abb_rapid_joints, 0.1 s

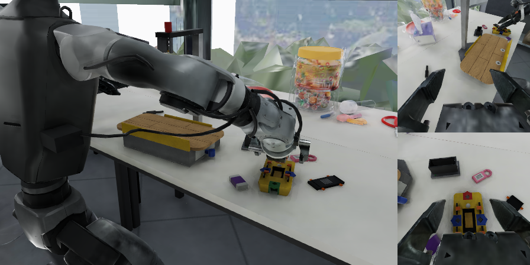R joints -19 -84 38 22 75 4 32, 303 -340 47, 71 26 -65, 33 -94 -2, 82. L joints -2 106 -28 -38 -73 -11 -8, 238 115 130, 55 -69 -48, -78 -63 0, 83. Camera -289 -607 359, 71 59 -38, 64 -77 0
T_ROB_R: MoveAbsJ [-19.4,-83.9,38.3,21.9,75.0,3.7,31.5], vmax, fine, tool0;
T_ROB_R: g_MoveTo 81.6;
T_ROB_L: MoveAbsJ [-2.2,105.9,-27.9,-37.7,-73.1,-10.8,-8.3], vmax, fine, tool0;
T_ROB_L: g_MoveTo 83.2;

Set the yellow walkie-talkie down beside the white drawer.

T_ROB_R: MoveAbsJ [-23.3,-79.4,40.1,26.0,71.1,4.6,31.4], vmax, fine, tool0;
T_ROB_R: g_MoveTo 76.2;
T_ROB_L: g_MoveTo 84.2;
